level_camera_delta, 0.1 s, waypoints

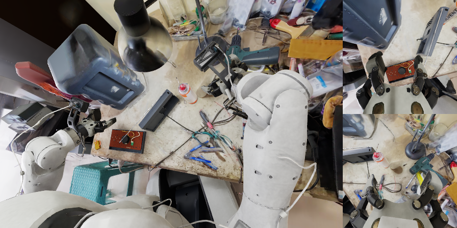R -49 499 256, -49 60 63, 78 -1 62, 120. L -516 524 163, 23 75 62, 92 4 -39, 78. Camera 723, -37 90 25, 92 38 0

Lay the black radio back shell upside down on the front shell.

L521505501498506501493
